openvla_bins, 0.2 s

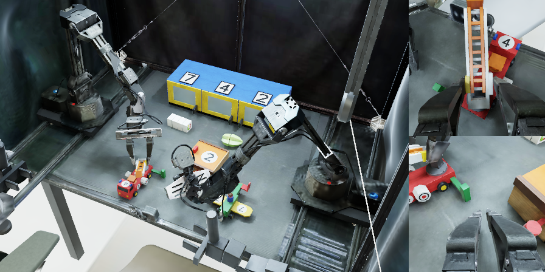R -91 138 1379, -44 -18 88, 87 -34 36, 5. L -211 90 1379, 6 99 -11, -100 6 -5, 35. Camera 1076, 0 -73 -68

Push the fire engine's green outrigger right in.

123 129 132 129 129 130 13 127 128 128 130 135 134 0
